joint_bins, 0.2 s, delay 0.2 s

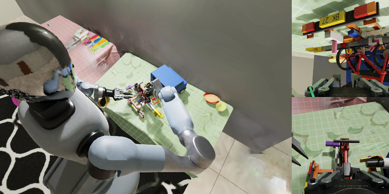R joints 4 50 -55 93 47 -27 -26, 486 59 164, 16 70 -70, 98 -18 4, 14. L joints 36 -19 49 -112 133 21 9, 399 108 148, 68 -67 -30, 70 71 0, 20. Camera -15 -393 1122, 41 36 -84, 67 -75 0

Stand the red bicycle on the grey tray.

128 128 128 128 128 128 128 72 128 128 128 128 128 128 128 49
